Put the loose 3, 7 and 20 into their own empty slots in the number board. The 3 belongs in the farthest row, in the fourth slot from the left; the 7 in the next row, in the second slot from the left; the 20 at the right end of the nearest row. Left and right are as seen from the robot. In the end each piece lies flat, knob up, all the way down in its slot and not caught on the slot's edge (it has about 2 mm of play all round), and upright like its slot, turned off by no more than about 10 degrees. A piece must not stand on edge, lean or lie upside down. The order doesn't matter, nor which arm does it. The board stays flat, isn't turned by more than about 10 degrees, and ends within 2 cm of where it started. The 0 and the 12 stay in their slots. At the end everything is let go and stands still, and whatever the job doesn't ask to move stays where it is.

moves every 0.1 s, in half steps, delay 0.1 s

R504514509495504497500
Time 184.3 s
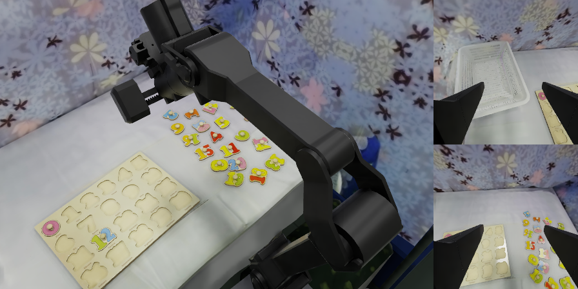C548 R471612378457567560579497561086 L381607312453562563580500560087

R522554531481512488500
R548606555466524479500
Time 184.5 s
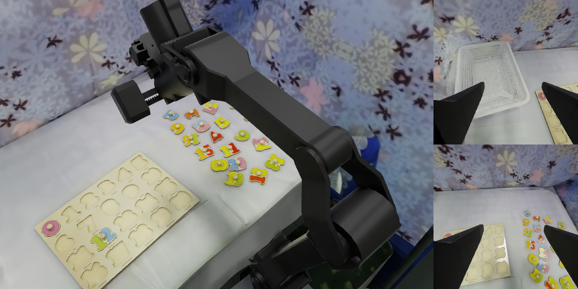C548 R472614379459570559580497560086 L381607312453562563580500560086

R580650564449534472500
R604674556436540471500
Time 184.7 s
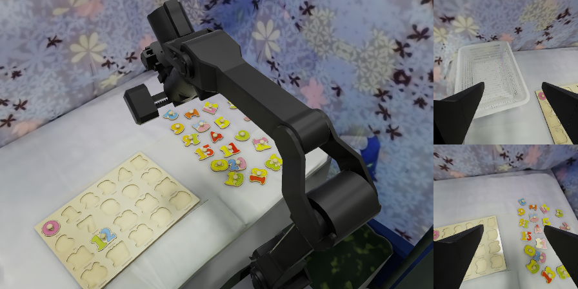C548 R478626384470580552585498552086 L381607312453562563580500560086

R620678537431544472500
R625668513432544475500
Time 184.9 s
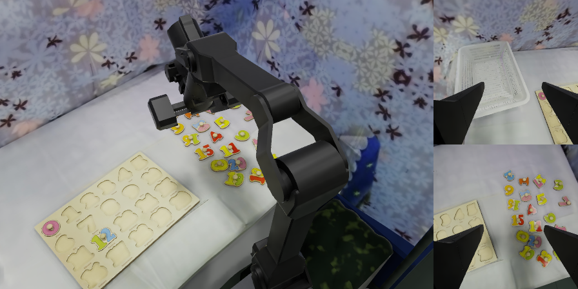C548 R489643389486593535592499539086 L381607312453562563580500560086

R615642493439540483500
R592608481450532488500
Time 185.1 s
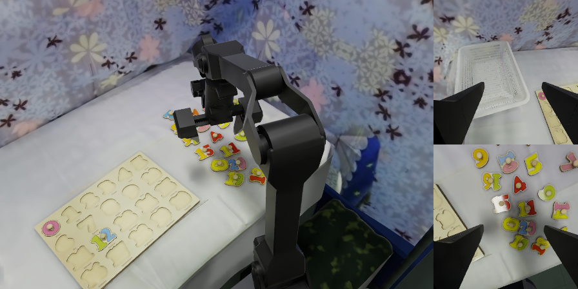C548 R501659389497599513597500525086 L381607312453562563580500560086

R555564483470520494500
R520524492487508498500
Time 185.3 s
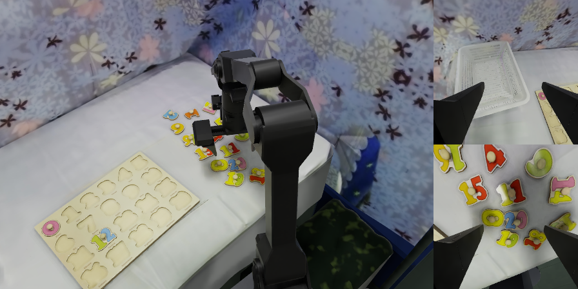C548 R509668387501600497599499515086 L381607312453562563580500560086

R503504499
hold
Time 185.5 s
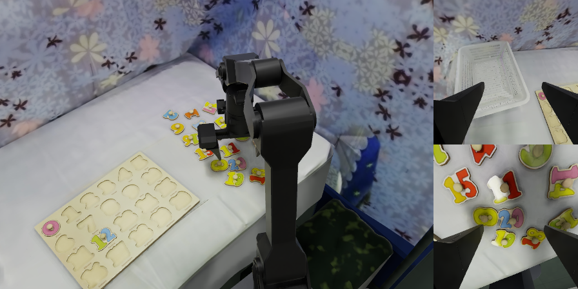C548 R511670386502600494599499513086 L381607312453562563580500560086

hold
hold
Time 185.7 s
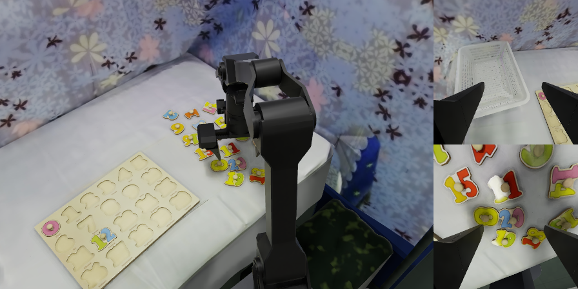C548 R511670386501600494599499513086 L381607312453562563580500560086

R501502503504500500460
R501506503507500499460
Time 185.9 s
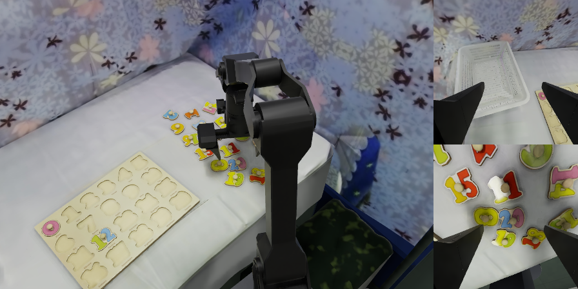C548 R511670386501600494599499513078 L381607312453562563580500560086

R502510501504500500460
R500510500503500499477
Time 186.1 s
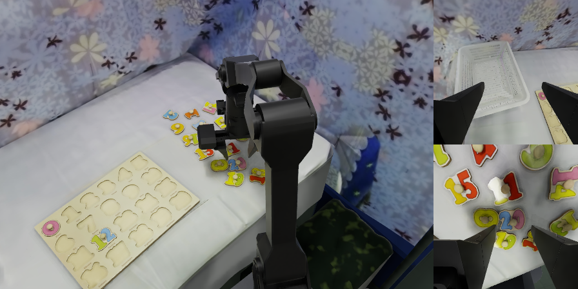C548 R510671386501600497599499513038 L381607312453562563580500560086

R500508500
R500508500503500499500
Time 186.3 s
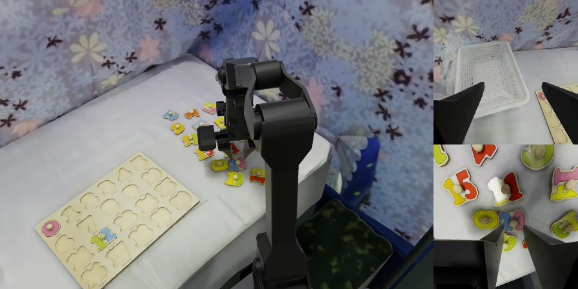C548 R510672386501600497599499513027 L381607312453562563580500560086

R502510501
R501510498
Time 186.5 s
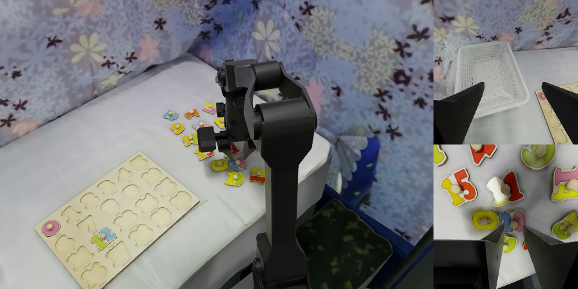C548 R511673386502600498599499513026 L381607312453562563580500560086

R500510500
R501510498
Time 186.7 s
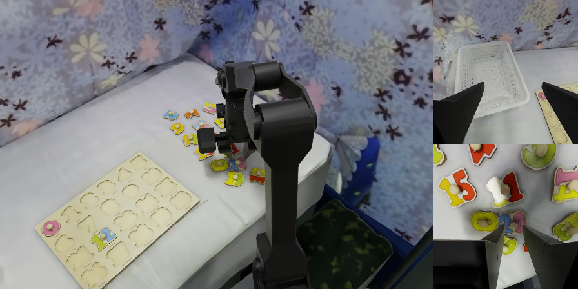C548 R511674387502600499599499513026 L381607312453562563580500560086

R501510498
R501510498
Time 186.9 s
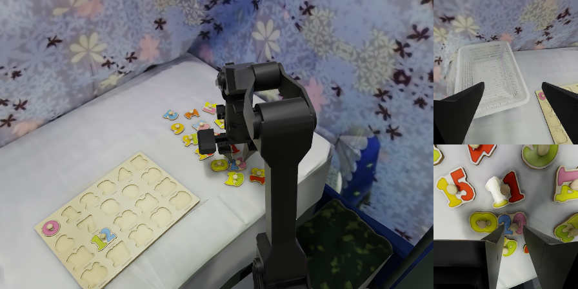C548 R510675386502600499599499513026 L381607312453562563580500560086

R501510498
R501508498
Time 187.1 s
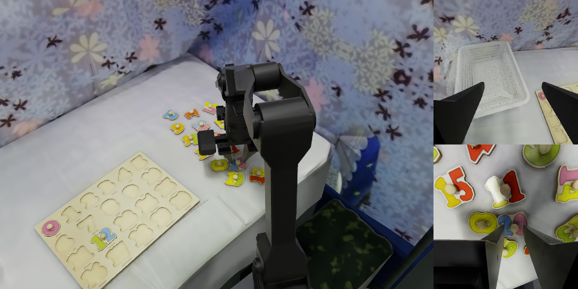C548 R510675386502600499599499513026 L381607312453562563580500560086

R501506498
R500506500
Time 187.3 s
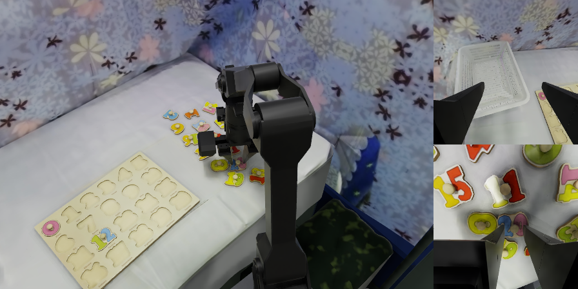C548 R510676386502600499599499513026 L381607312453562563580500560086

R501506498
hold
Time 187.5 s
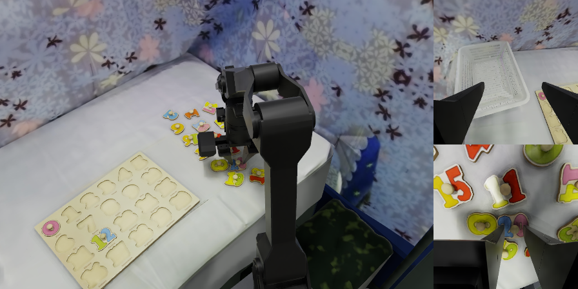C548 R510677386502600499599499513026 L381607312453562563580500560086

hold
hold
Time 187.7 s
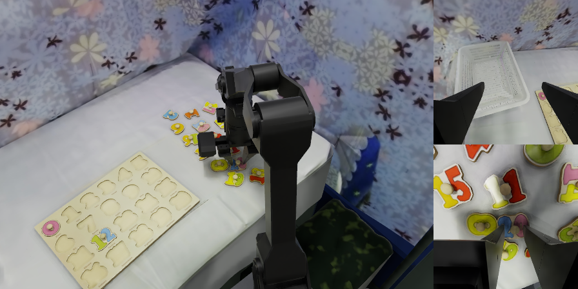C548 R510677386502600498599499513026 L381607312453562563580500560086

R500500500502500501475
R501500498502500501475
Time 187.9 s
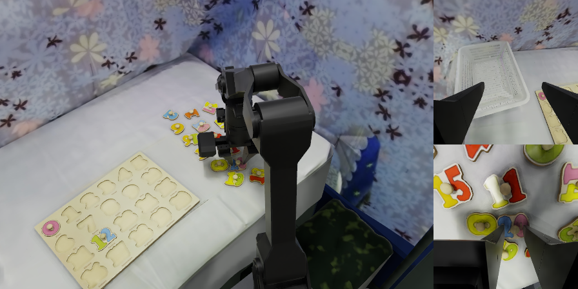C548 R510677386502600498599499513019 L381607312453562563580500560086

R500498500500500500489
R500500500500500500493
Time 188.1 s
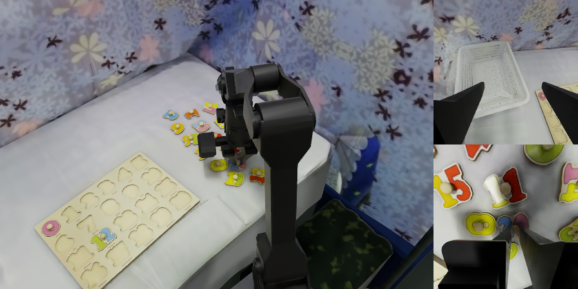C548 R510677386501600499599499513008 L381607312453562563580500560086

R499500502500500500493
R500500500500500500493
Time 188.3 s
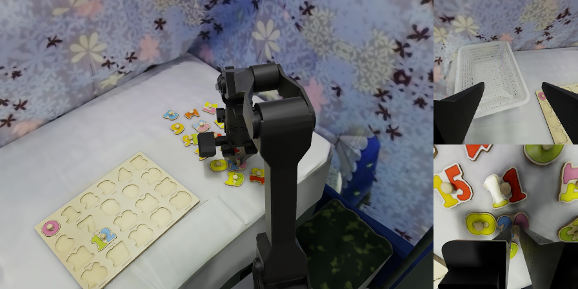C548 R510677386502600499599499513008 L381607312453562563580500560086

R502492501
R500486500
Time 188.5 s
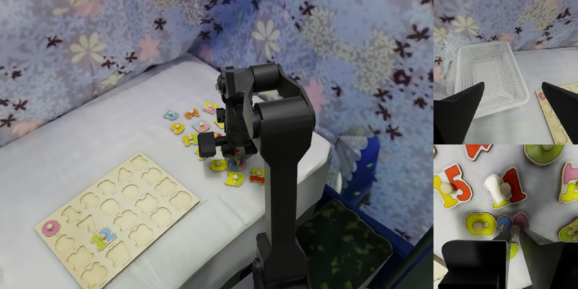C548 R510677386502600499599499513008 L381607312453562563580500560086

R500476500
R500472500
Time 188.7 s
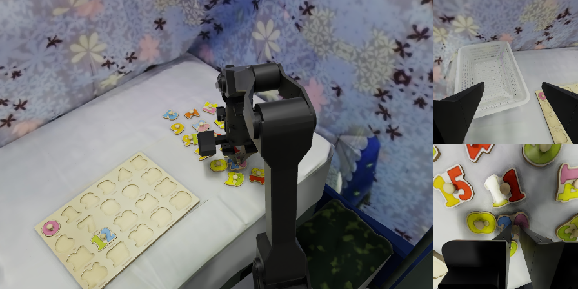C548 R511675386502600499599499513008 L381607312453562563580500560086

R499472502
R500476500
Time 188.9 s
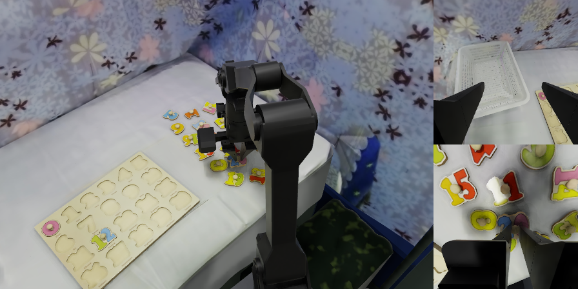C548 R511672386502600499599499513008 L381607312453562563580500560086

R500476500
R500484500
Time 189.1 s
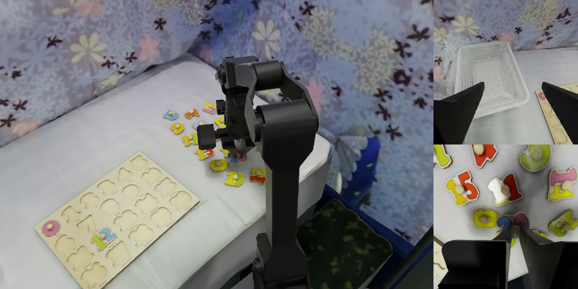C548 R511670386502600499599499513008 L381607312453562563580500560086

R500494500
hold
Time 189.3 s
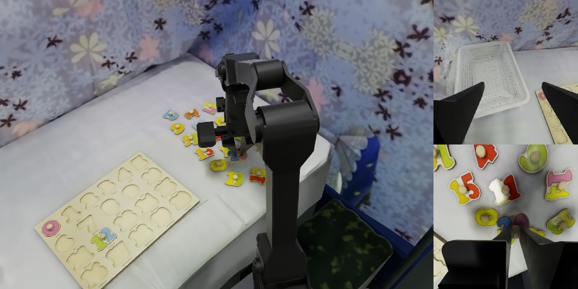C548 R511669386502600499599499513008 L381607312453562563580500560086

hold
R487500494500494500493
R456500480500484500493
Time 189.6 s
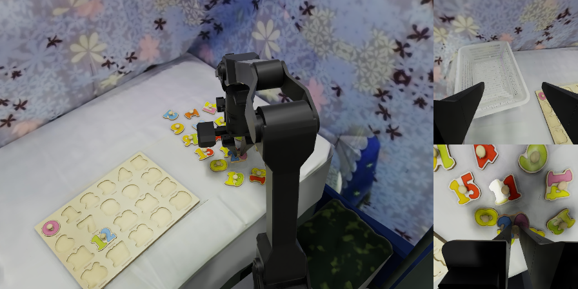C548 R510669386502600499599499513008 L381607312453562563580500560086

R420500458498470499493
R395500437498458499493
